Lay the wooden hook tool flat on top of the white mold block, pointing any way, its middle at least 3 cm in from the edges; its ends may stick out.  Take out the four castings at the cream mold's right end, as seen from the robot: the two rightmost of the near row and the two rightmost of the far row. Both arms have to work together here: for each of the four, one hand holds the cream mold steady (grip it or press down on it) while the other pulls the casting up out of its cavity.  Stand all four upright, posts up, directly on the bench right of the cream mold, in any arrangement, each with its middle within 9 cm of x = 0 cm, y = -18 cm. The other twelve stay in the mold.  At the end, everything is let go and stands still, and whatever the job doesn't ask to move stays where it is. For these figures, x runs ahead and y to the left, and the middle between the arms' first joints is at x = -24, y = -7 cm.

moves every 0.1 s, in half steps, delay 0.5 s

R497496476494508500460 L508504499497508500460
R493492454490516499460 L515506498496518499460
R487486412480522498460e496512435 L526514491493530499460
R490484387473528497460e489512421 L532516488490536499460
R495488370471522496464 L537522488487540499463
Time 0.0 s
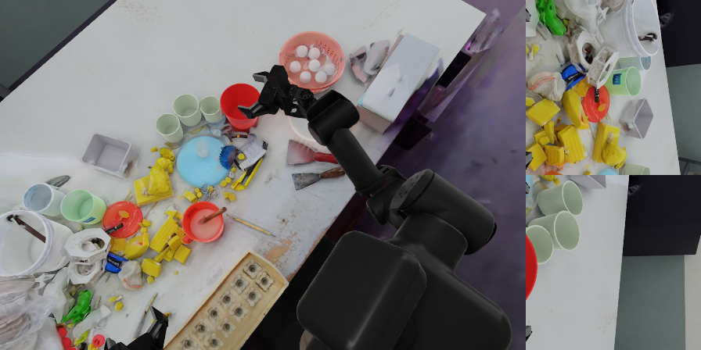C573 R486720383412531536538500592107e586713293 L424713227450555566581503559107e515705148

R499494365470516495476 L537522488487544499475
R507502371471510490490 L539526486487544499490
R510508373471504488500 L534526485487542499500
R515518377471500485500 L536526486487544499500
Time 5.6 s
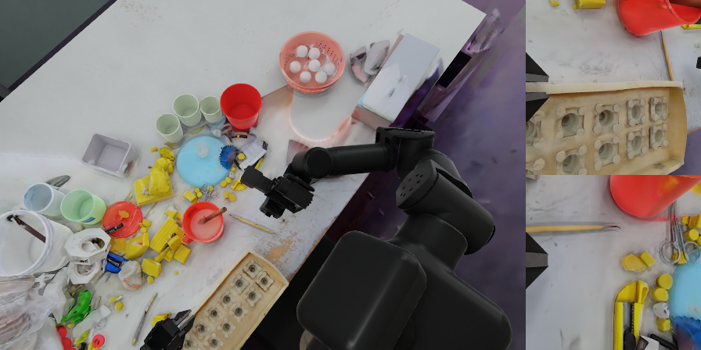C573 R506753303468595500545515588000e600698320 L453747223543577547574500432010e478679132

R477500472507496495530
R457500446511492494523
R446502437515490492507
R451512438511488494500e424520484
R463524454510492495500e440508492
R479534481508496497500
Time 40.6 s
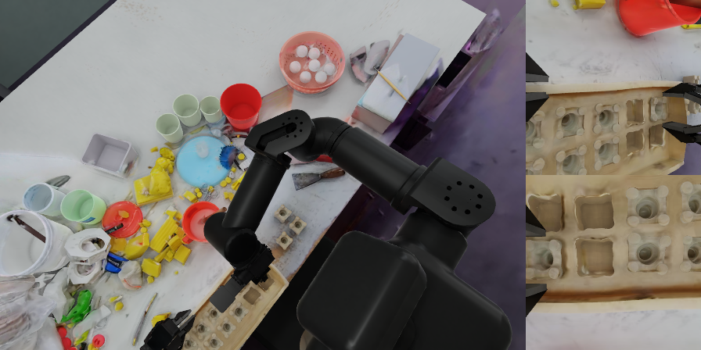C573 R496748254497600498427500568045e524660318 L453747223543577547574500432010e479679132

hold
R503506500
R503512500
R501514498
R501514498
R501516498
R501510498
R500504497498500499481
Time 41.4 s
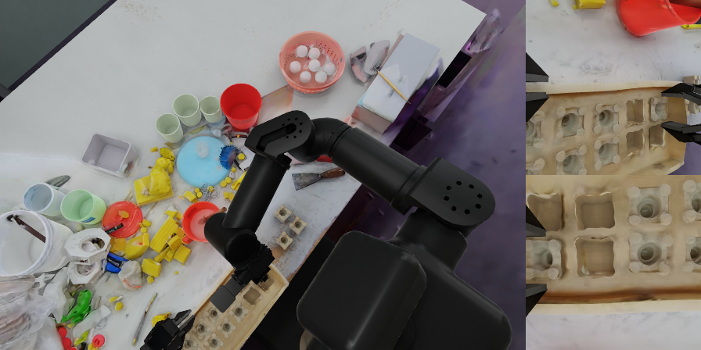C573 R497750255498600498426500568045e524661318 L453747223543577547574500432010e479679132

R498500499498500499481
R498502499500500500486
R500502500500500500489e504510501
R500502500500500500489e504510501
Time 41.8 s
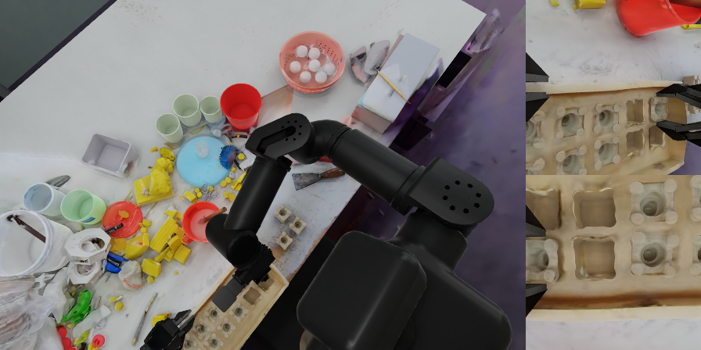C573 R497752255498600498426500568045e525663317 L453747223543577547574500432010e479679132

R500502500500502500489
hold
hold
hold
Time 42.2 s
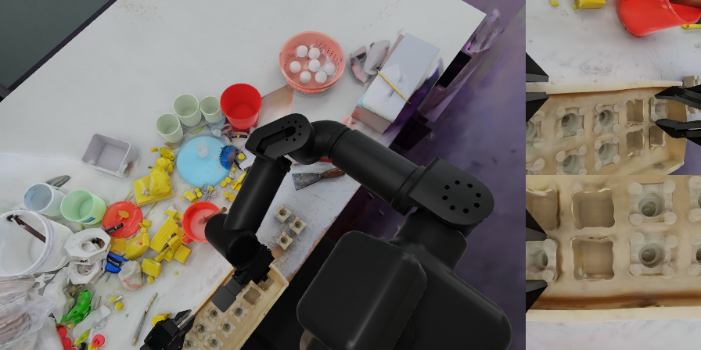C573 R497752254498600498426500567038e525663317 L453747223543577547574500432010e479679132

hold
R502488501
R502474501
R500462500
